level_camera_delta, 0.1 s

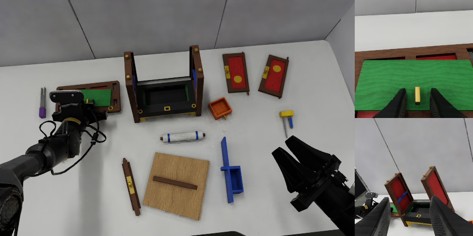R 198 458 125, -62 -1 78, 71 40 58, 40. L -263 721 334, -2 63 78, 100 0 3, 23. Camera 760, 0 93 37, 100 -1 0

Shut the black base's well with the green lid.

R500500500500500500501 L499497503502500500499
